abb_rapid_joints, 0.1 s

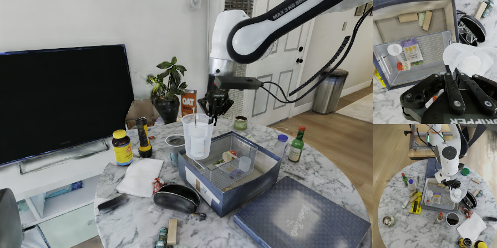R joints -33 26 44 -105 -14 129 38, 645 96 273, 4 13 -99, 39 91 14, 9. Camera 252 595 587, 65 -61 -45, -69 -72 -2
MoveAbsJ [-33.1,25.8,43.9,-105.3,-14.0,128.9,37.7], vmax, fine, tool0;
g_MoveTo 9.2;

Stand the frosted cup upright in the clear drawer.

MoveAbsJ [-38.0,22.6,45.3,-108.4,-10.4,129.6,32.1], vmax, fine, tool0;
g_MoveTo 0.0;
